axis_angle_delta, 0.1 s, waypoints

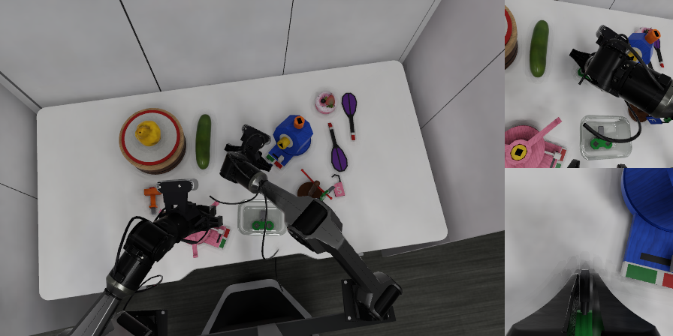R 453 -54 25, 41 -29 -86, -57 -82 1, 7. L 247 85 294, 36 -42 -83, -25 -90 35, 26. Camera 65 2 1257, 27 -3 -96, -13 -99 0

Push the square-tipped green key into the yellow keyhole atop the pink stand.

right position: 0.0 0.3 0.9; rotation: 0.80 -0.09 -0.59 1.1; gripper: 0.0
left position: 0.1 0.0 0.0; rotation: 0.54 0.75 0.39 0.6; gripper: 2.7
